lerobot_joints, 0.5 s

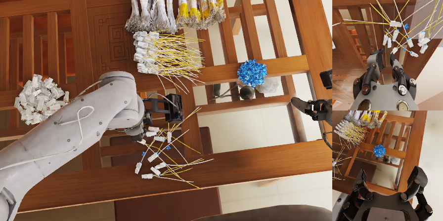R joints -87 -73 113 -117 -57 -25 65, 454 -346 157, 78 22 -58, 26 -96 -1, 121. L joints 13 -66 -1 -78 28 -35 -66, 433 79 48, 0 -13 -99, -100 1 0, 15. Camera 193 41 979, 29 -3 -96, -12 -99 0
{"right_j1.pos": -87.3, "right_j2.pos": -73.0, "right_j3.pos": 113.4, "right_j4.pos": -117.3, "right_j5.pos": -56.7, "right_j6.pos": -25.0, "right_j7.pos": 65.3, "right_grip.pos": 100, "left_j1.pos": 13.3, "left_j2.pos": -65.6, "left_j3.pos": -1.1, "left_j4.pos": -78.0, "left_j5.pos": 27.9, "left_j6.pos": -34.9, "left_j7.pos": -65.9, "left_grip.pos": 13}

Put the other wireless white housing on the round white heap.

{"right_j1.pos": -87.3, "right_j2.pos": -73.0, "right_j3.pos": 113.4, "right_j4.pos": -117.3, "right_j5.pos": -56.7, "right_j6.pos": -25.0, "right_j7.pos": 65.3, "right_grip.pos": 100, "left_j1.pos": 13.9, "left_j2.pos": -67.8, "left_j3.pos": -0.7, "left_j4.pos": -77.3, "left_j5.pos": 28.1, "left_j6.pos": -34.1, "left_j7.pos": -66.2, "left_grip.pos": 12}
